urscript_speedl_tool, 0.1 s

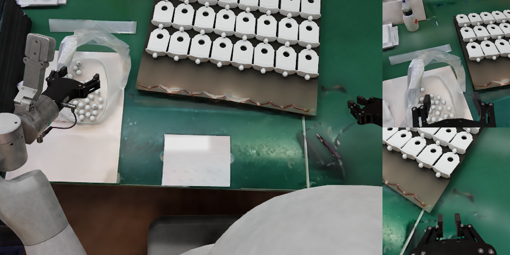R 390 766 306, -31 71 64, 91 2 42, 19. L -251 713 351, 22 59 78, 97 -3 -25, 71. Camera 905, 0 95 31, 100 0 0

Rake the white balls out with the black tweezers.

speedl(in_tool([-0.131, -0.044, 0.000, 0.12, -0.29, -0.22]), a=5) # right
rq_move(189) # right
speedl(in_tool([0.000, 0.000, 0.000, 0.00, 0.00, 0.00]), a=5) # left
rq_move(0) # left
